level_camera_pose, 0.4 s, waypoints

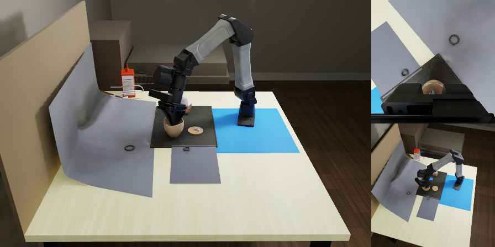R -43 670 1234, -23 92 -32, -79 1 61, 10. Camera 723, 0 47 88, 100 0 0
R489668558477592468421501561010

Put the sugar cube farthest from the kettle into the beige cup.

R488668559476592468421501561007
